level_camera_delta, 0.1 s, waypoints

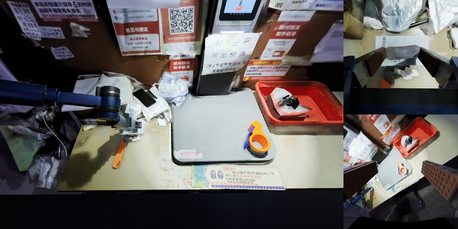R 507 221 230, 0 82 57, 78 36 -51, 75. L -209 715 459, -3 89 45, 100 0 7, 63. Base. Head 0 53. Camera 760, 0 80 60, 100 0 0

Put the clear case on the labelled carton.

R500500500500500500500 L500500500500501500513 B500500500 E500499
